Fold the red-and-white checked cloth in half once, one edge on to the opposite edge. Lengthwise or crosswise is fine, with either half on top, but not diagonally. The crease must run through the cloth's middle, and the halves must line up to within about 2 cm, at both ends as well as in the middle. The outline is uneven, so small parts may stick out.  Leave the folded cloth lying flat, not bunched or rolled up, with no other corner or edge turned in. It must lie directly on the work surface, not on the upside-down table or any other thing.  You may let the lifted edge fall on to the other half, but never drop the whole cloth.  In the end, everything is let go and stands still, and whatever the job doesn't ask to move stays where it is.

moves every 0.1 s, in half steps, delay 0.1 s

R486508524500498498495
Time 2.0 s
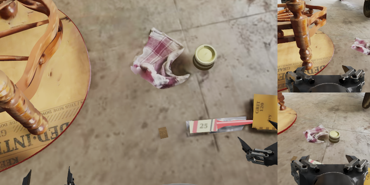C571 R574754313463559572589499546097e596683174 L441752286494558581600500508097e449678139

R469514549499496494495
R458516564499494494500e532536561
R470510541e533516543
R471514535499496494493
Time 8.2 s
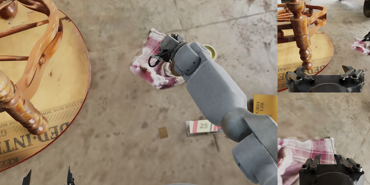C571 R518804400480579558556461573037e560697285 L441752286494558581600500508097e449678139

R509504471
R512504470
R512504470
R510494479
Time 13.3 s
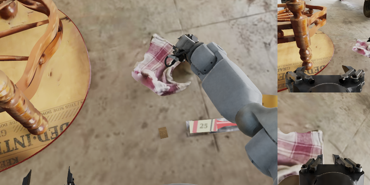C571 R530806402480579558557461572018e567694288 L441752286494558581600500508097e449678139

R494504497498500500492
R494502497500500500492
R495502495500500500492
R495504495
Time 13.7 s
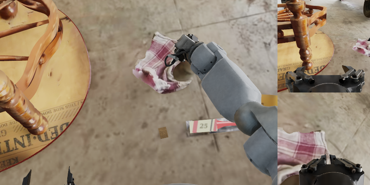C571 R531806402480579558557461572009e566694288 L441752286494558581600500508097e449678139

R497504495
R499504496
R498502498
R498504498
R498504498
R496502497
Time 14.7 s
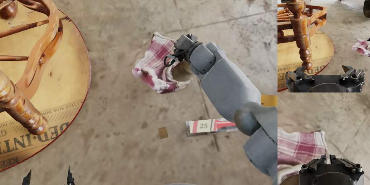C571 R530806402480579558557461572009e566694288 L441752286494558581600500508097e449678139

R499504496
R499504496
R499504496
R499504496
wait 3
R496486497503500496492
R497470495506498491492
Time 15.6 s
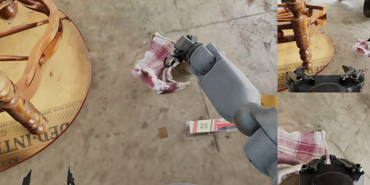C571 R530807401481579558557460572009e567695287 L441752286494558581600500508097e449678139

R486448487517498487492
R479434482526498482492
R462434463525496484492
R457430460523496486492
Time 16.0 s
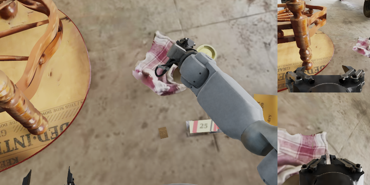C571 R529800398489575566552448568009e574700278 L441752286494558581600500508097e449678139

R454444453521498487492
R450458450518498489492
R460478462509498494492
R457488460509498496492
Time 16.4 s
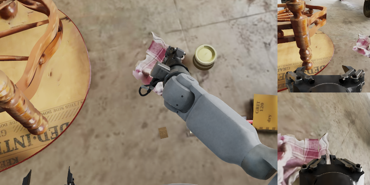C571 R521789388496565576545433559009e577706266 L441752286494558581600500508097e449678139

R458492454512498492492
R458506452507498495492
R459512456507498497492
R463518457507500495492
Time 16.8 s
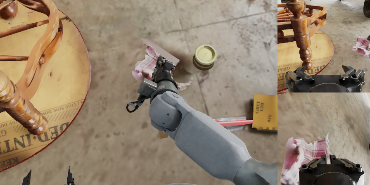C571 R515788381498560580542428555009e574708261 L441752286494558581600500508097e449678139

R465526455
R470528466502498498492
R480526476
R481532470500500498492
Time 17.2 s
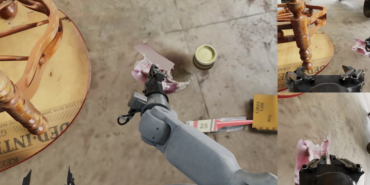C571 R509792374500556583540424552009e569711256 L441752286494558581600500508097e449678139

R484524477
R485518483
R490518488500498498492
R492518490e496498509
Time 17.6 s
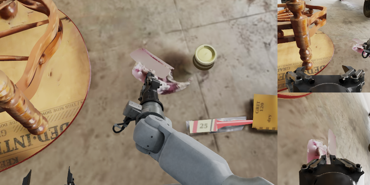C571 R506796370500556583540424551009e565711254 L441752286494558581600500508097e449678139

R494516491e498496512
R495512495
R499512496
R496512497
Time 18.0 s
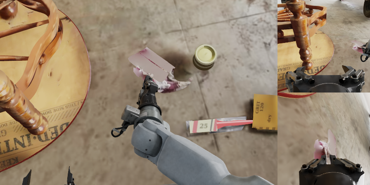C571 R505799368500556583539423551009e565711255 L441752286494558581600500508097e449678139

R496506497
hold
hold
hold
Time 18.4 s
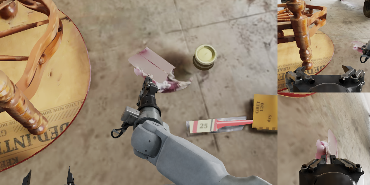C571 R505800368500556583539423551009e564711255 L441752286494558581600500508097e449678139

R498502500500500500528
R498502500500500500528
R498500502500500500524
R498498502502500500508
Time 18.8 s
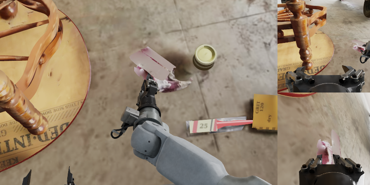C571 R505800368500556583539423551031e564711255 L441752286494558581600500508097e449678139

hold
hold
hold
hold
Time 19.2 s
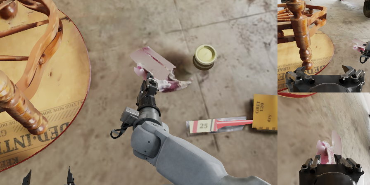C571 R504800368500555583539423551036e564711255 L441752286494558581600500508097e449678139

R505484497496502509500
R509470494495504517500
R528440489493508527500
R540424481492510533500
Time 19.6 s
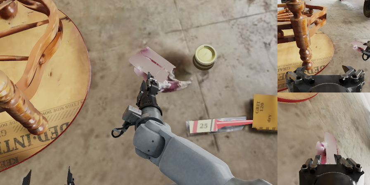C571 R505796366497558581546429553036e569711252 L441752286494558581600500508097e449678139

R553404475494510533500
R559398468492508531500
R563398465495508530500
R567398465497508528500
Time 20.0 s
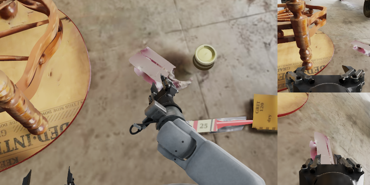C571 R514780358488562577565446554036e587710241 L441752286494558581600500508097e449678139

R568404460496506524500
R570402460496506522500
R559416468497504518500
R549432474497504514500
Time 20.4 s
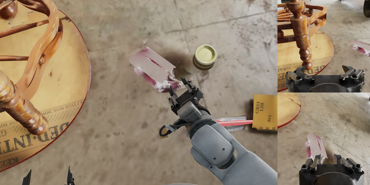C571 R524765350481563575575459553036e601705229 L441752286494558581600500508097e449678139

R528460489501502506500
R511482498
R502496500
hold
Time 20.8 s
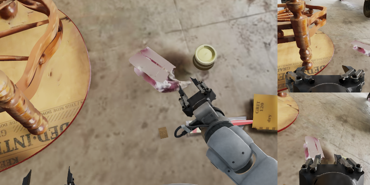C571 R530757347479562575578464552036e607701224 L441752286494558581600500508097e449678139

hold
hold
hold
hold
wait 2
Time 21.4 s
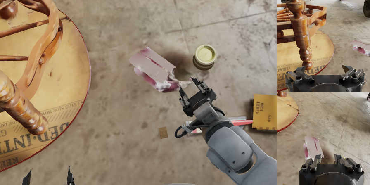C571 R530756347479562575578464552036e608701224 L441752286494558581600500508097e449678139

hold
hold
hold
hold
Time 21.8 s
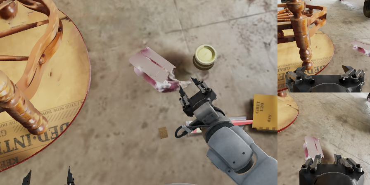C571 R530756347479562575578464552036e608701224 L441752286494558581600500508097e449678139

hold
hold
hold
hold
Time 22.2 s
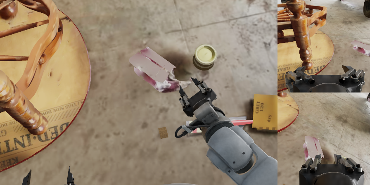C571 R530756347479562575578464552036e608701224 L441752286494558581600500508097e449678139

done
